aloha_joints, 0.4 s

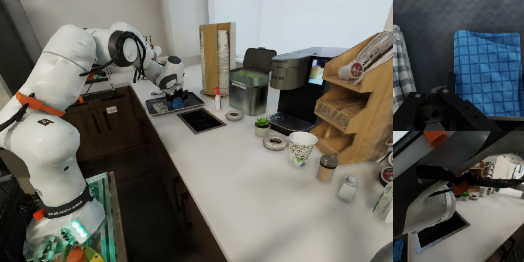R joints 38 46 7 -85 28 155 122, 566 590 37, 10 51 -85, 97 -24 -2, 68. Camera 202 -547 484, 34 80 -49, 90 -43 -9
[0.669, 0.807, 0.124, -1.490, 0.494, 2.707, 2.126, 0.77]

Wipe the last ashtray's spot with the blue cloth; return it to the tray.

[0.683, 0.863, 0.118, -1.421, 0.471, 2.702, 2.121, 0.32]
